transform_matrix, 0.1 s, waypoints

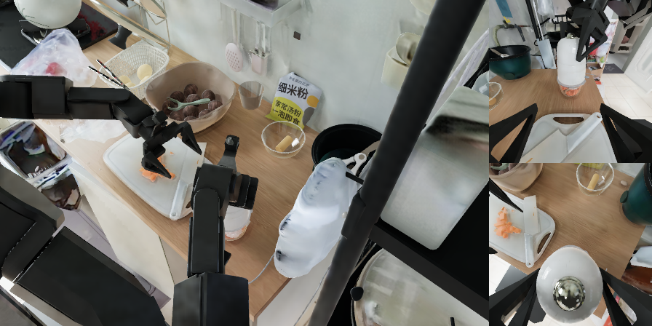R 393 -236 165, 42 25 -87, 49 -87 -2, 85. L 399 -76 131, -1 -97 -26, -100 1 0, 99. Camera 13 -628 940, 47 42 -78, 67 -74 0
right matrix: 0.766 0.488 0.417 0.393 0.419 -0.872 0.252 -0.236 0.487 -0.018 -0.873 0.165; gripper: 0.085
left matrix: 0.003 -1.000 -0.006 0.399 -0.259 0.005 -0.966 -0.076 0.966 0.004 -0.259 0.131; gripper: 0.099

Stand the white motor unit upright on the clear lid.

right matrix: 0.745 0.497 0.445 0.397 0.426 -0.868 0.256 -0.235 0.513 -0.001 -0.858 0.178; gripper: 0.060
left matrix: 0.002 -1.000 -0.015 0.399 -0.265 0.014 -0.964 -0.076 0.964 0.005 -0.264 0.131; gripper: 0.100
